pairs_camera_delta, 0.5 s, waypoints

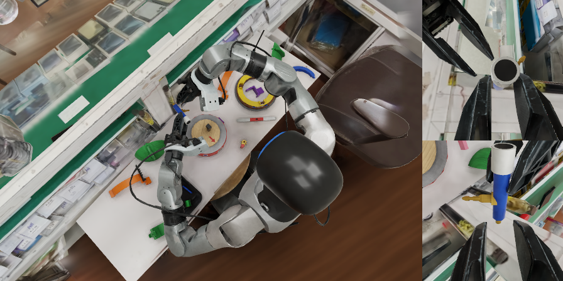R -82 -114 736, -56 48 68, -69 18 -70, 21. L -85 -68 744, 15 -93 35, 20 37 91, 16. Camera 919, 0 -24 -97

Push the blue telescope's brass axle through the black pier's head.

R: position x=+63 y=-27 z=+22 rotation rx=-19.2 ry=+5.8 rz=+11.8 | L: position x=+23 y=+39 z=+21 rotation rx=+1.9 ry=+20.3 rz=-17.0 grip=-16
